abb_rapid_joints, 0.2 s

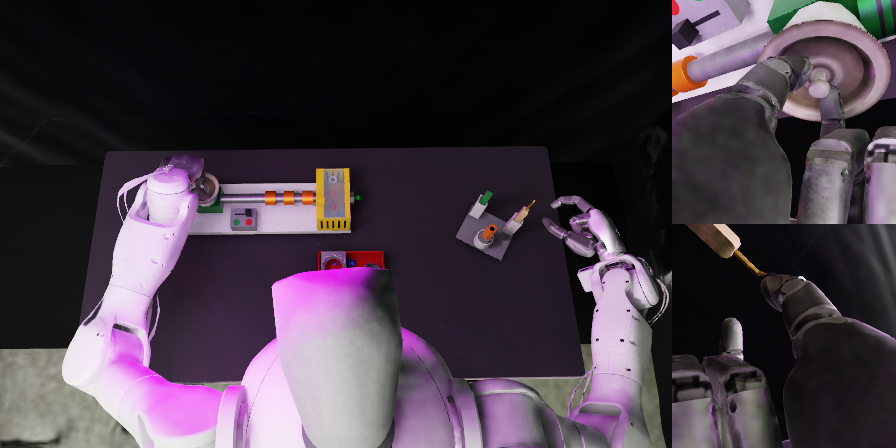R joints -8 -48 110 79 -84 16 23, 433 -470 178, 52 72 -45, -82 58 -2, 29, tips -50 -74 200, -47 -112 199, -28 -77 98, -6 -78 91, 12 -85 82. L joints 48 -48 51 82 -121 39 -17, 549 317 111, 0 -2 -100, 95 31 0, 15, tips -44 84 193, -43 106 193, -26 79 99, -6 81 93, 13 86 83. Camera 22 17 1262, 35 -1 -94, -3 -100 0
T_ROB_R: MoveAbsJ [-7.6,-48.4,109.7,78.6,-84.4,16.1,23.1], vmax, fine, tool0;
T_ROB_R: g_MoveTo 29.2;
T_ROB_R: Set_thumb [-49.6,-74.4,200.2];
T_ROB_R: Set_index [-46.8,-111.5,199.0];
T_ROB_R: Set_middle [-28.0,-77.2,97.9];
T_ROB_R: Set_ring [-6.4,-77.6,91.5];
T_ROB_R: Set_little [12.4,-84.5,81.8];
T_ROB_L: MoveAbsJ [47.8,-48.4,50.6,82.0,-120.6,39.1,-16.7], vmax, fine, tool0;
T_ROB_L: g_MoveTo 15.4;
T_ROB_L: Set_thumb [-44.0,84.3,193.3];
T_ROB_L: Set_index [-43.5,106.5,192.6];
T_ROB_L: Set_middle [-26.3,79.2,98.8];
T_ROB_L: Set_ring [-6.1,81.5,93.2];
T_ROB_L: Set_little [12.9,86.5,83.0];

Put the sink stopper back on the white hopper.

T_ROB_R: g_MoveTo 30.3;
T_ROB_R: Set_thumb [-49.6,-74.8,200.0];
T_ROB_R: Set_index [-46.7,-111.2,198.9];
T_ROB_R: Set_little [12.4,-84.6,81.7];
T_ROB_L: MoveAbsJ [48.2,-48.7,51.0,82.6,-120.1,40.2,-16.9], vmax, fine, tool0;
T_ROB_L: g_MoveTo 22.1;
T_ROB_L: Set_thumb [-44.9,82.5,194.1];
T_ROB_L: Set_index [-44.1,108.5,193.4];
T_ROB_L: Set_middle [-26.2,79.1,99.0];
T_ROB_L: Set_ring [-6.0,81.4,93.3];
T_ROB_L: Set_little [12.8,86.6,83.0];
